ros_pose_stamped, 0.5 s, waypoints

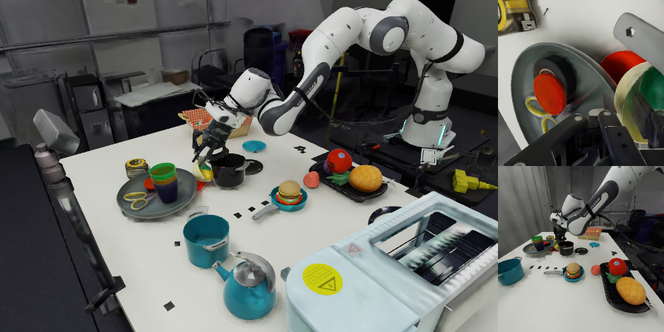R 809 -324 90, 51 -30 -81, -64 50 -59, 22. Camera 1254 546 622, -52 -69 -50, -80 60 -1
pose: {position: {x: 0.8087, y: -0.3238, z: 0.0901}, orientation: {x: -0.428, y: 0.848, z: -0.263, w: 0.167}}
gripper: {position: 0.0220}

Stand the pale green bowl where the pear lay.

pose: {position: {x: 0.8088, y: -0.3234, z: 0.0900}, orientation: {x: -0.428, y: 0.848, z: -0.263, w: 0.167}}
gripper: {position: 0.0002}
